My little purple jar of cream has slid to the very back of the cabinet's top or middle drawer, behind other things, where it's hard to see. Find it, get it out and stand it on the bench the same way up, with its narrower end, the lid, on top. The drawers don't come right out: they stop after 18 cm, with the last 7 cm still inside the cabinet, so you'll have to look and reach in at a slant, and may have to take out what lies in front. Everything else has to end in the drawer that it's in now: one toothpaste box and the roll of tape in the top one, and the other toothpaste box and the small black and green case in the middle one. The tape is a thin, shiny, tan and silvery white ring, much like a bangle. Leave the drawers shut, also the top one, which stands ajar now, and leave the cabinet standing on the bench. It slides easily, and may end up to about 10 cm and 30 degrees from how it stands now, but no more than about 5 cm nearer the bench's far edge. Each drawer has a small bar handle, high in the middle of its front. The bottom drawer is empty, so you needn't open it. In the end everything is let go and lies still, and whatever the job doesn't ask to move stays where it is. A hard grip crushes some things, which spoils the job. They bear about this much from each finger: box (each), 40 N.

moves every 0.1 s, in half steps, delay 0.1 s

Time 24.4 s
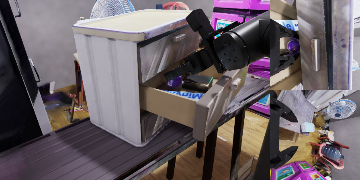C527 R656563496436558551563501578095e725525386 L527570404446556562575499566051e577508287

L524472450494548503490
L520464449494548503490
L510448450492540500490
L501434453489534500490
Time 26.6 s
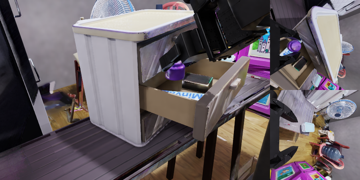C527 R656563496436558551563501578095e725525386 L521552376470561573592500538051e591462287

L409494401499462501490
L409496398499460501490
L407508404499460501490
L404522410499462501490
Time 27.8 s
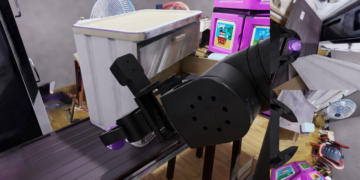C527 R656563496436558551563501578095e725525386 L479586351440562551565501576051e571493284

L472596528
L479580521
L486556511
L492536508
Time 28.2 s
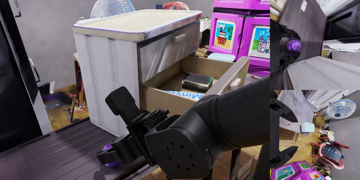C527 R656563496436558551563501578095e725525386 L474604356440562551565501576051e563508288

L497518506500498500525
L499508504500500500525
L499504501500500500521
L500504500501500499508
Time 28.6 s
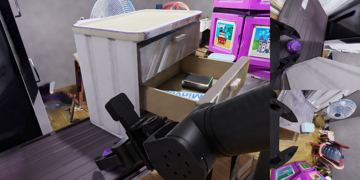C527 R656563496436558551563501578095e725525386 L473608357439562550564501577070e562511290

hold
hold
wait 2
L517478489
L532454473
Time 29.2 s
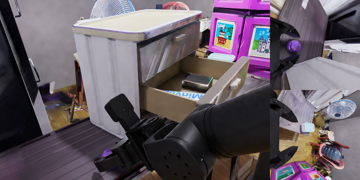C527 R656563496436558551563501578095e725525386 L474607357440562551564500577074e563510289

L558436450
L573428441
L592434431
L600442428
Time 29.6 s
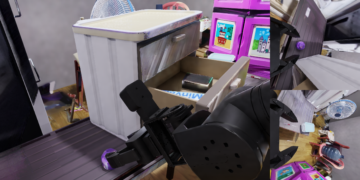C527 R656563496436558551563501578095e725525386 L486595348440561551564499577074e575498284

L606452422e610426500
L607454423e609428510
L607454423
L610456426
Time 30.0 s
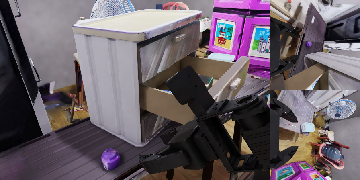C527 R656563496436558551563501578095e725525386 L506584333440561551565500576074e596482284

L617462448
L623464473e550420532
L619472522e531430528
L615484552
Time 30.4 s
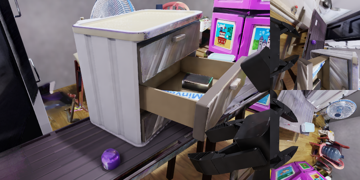C527 R656563496436558551563501578095e725525386 L529576326439561551565501576074e610469290

L601488580
L592490586e525472523
L562492588e499480507
L540494588
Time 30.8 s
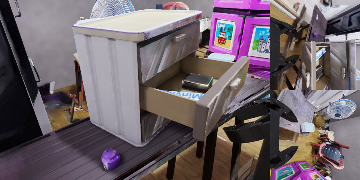C527 R656563496436558551563501578095e725525386 L549573341439561550564501577074e616462295

L500496568
L470496547e449510472
L449496545e422516459
L445498555
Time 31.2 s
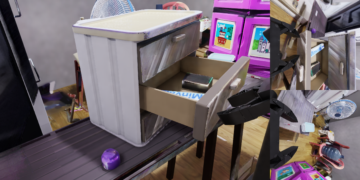C527 R656563496436558551563501578095e725525386 L547573353439562550563500577074e611463293

L434496561
L427494565e425544468
L424492568e418552469
L427492571
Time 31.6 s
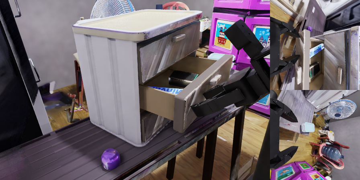C527 R656563496436558551563501578095e725525386 L535574363440563549563500577074e598470286

L425490569
L424490571
L431490564
L438490557
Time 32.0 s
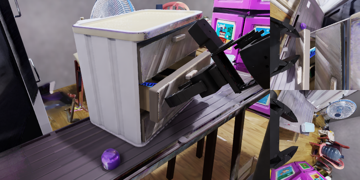C527 R656563496436558551563501578095e725525386 L521574375440563550564499577074e584482283

L456492538
L472492525
L487498510
L494498503
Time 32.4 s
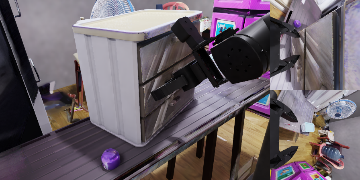C527 R656563496436558551563501578095e725525386 L513573382440562551564499577074e576489283

hold
hold
L510496479
L520496458
L532500433
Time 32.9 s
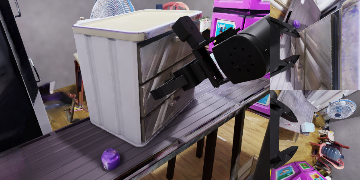C527 R656563496436558551563501578095e725525386 L514572380440561551565500576074e579487283

L540500424
L535502431
L527504445
L514502472
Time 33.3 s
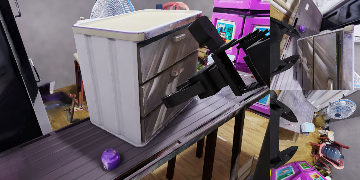C527 R656563496436558551563501578095e725525386 L520571368440561551565500576074e590476284

L506504486
hold
hold
hold
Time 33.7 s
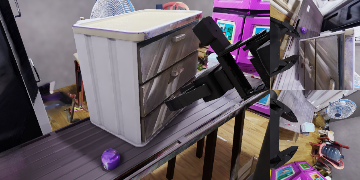C527 R656563496436558551563501578095e725525386 L521571366440561551564500577074e592473284

hold
hold
hold
hold
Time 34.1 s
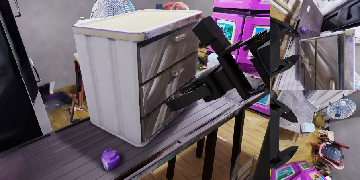C527 R656563496436558551563501578095e725525386 L521572365440562551564500577074e592473284

hold
hold
hold
hold
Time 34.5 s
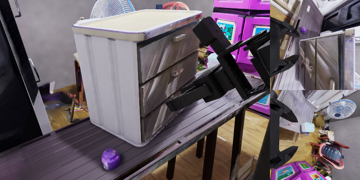C527 R656563496436558551563501578095e725525386 L521572365440562551564500577074e592473284

hold
hold
hold
hold
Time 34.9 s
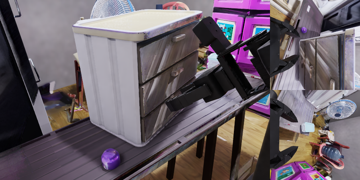C527 R656563496436558551563501578095e725525386 L521572365440562551564500577074e592473284

done
